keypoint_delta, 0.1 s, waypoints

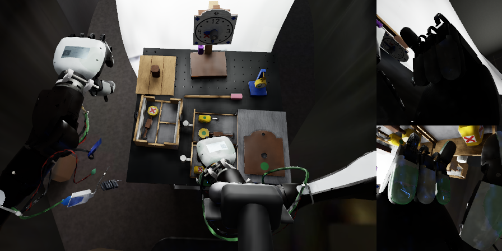R 37 740 153, -63 77 -6, 0 -7 -100, 39, tips 40 103 69, 43 42 78, 23 76 1, 39 72 -12, 53 71 -25. L -192 536 344, 57 76 32, -3 -37 93, 33, tips 33 -102 76, 36 -46 84, 15 -76 10, 30 -76 -4, 44 -76 -15. Camera 784, 0 93 36, 100 0 0

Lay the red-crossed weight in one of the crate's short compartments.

R495512499503502494503502503t500499500i500500500 L499499501498505494497501502t500500500i500501500
